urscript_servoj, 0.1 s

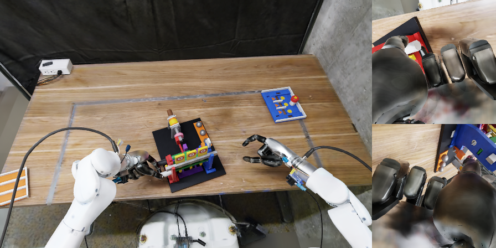R joints -95 -33 19 -118 -2 10 21, 396 -215 117, 14 88 -46, -96 24 16, 48, tips -22 -137 241, -21 -196 242, 3 -143 142, 23 -147 143, 40 -148 124. L joints 66 34 15 -137 37 53 -66, 354 93 75, -43 -60 -68, 70 25 -66, 24, tips -42 150 231, -42 183 231, -19 151 138, 1 153 133, 18 163 120. Camera 34 36 875, 55 -5 -83, -10 -100 0
servoj([-1.6617, -0.5759, 0.3266, -2.0566, -0.0345, 0.1702, 0.3679]) # right
rq_move(124) # right
set_thumb([-0.022, -0.137, 0.241]) # right
set_index([-0.021, -0.196, 0.242]) # right
set_middle([0.003, -0.143, 0.142]) # right
set_ring([0.023, -0.147, 0.143]) # right
set_little([0.040, -0.148, 0.124]) # right
servoj([1.1589, 0.6003, 0.2703, -2.3966, 0.6508, 0.9190, -1.1573]) # left
rq_move(189) # left
set_thumb([-0.042, 0.150, 0.231]) # left
set_index([-0.042, 0.183, 0.231]) # left
set_middle([-0.019, 0.151, 0.138]) # left
set_ring([0.001, 0.153, 0.133]) # left
set_little([0.018, 0.163, 0.120]) # left

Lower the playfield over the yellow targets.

servoj([-1.6325, -0.5779, 0.3497, -2.0345, -0.0468, 0.1227, 0.3464]) # right
rq_move(118) # right
servoj([1.1489, 0.6100, 0.2826, -2.3973, 0.6503, 0.9311, -1.1545]) # left
rq_move(215) # left
set_thumb([-0.041, 0.152, 0.230]) # left
set_index([-0.041, 0.180, 0.230]) # left
